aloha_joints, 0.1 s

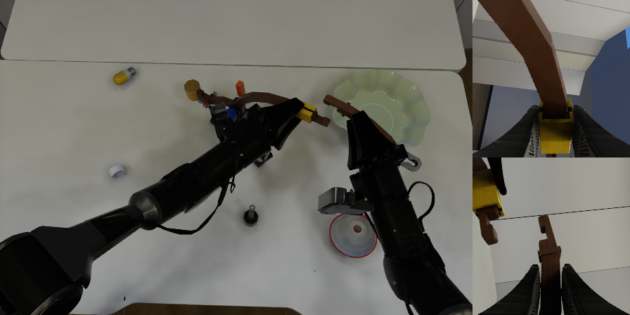R joints 16 82 -35 -4 -47 -83, 394 -173 323, 93 35 10, -7 -11 99, 13. L joints -39 116 -73 16 -44 -111, 437 -84 274, 66 -75 8, 7 17 98, 22. Camera 106 -16 863, 38 3 -93, 9 -100 0
[-0.680, 2.020, -1.276, 0.274, -0.776, -1.934, 0.22, 0.280, 1.430, -0.618, -0.068, -0.827, -1.450, 0.13]

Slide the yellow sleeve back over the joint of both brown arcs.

[-0.680, 2.020, -1.276, 0.274, -0.776, -1.934, 0.00, 0.290, 1.429, -0.605, -0.069, -0.816, -1.485, 0.00]
